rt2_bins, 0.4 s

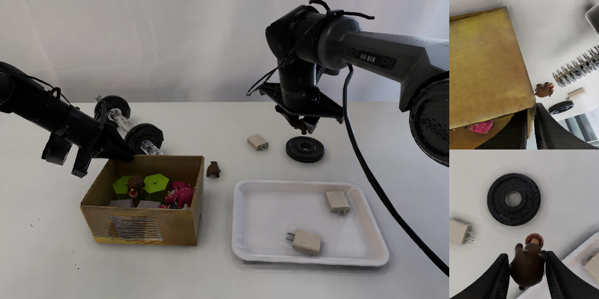R 498 -168 142, 37 -28 -89, -64 -77 -2, 31. L 458 183 95, 17 -66 -73, 96 -5 27, 6. Camera -8 -16 457, 80 1 -60, 0 -100 -1

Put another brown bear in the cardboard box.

0 116 163 128 125 125 144 186 128 128 128 128 128 128 252
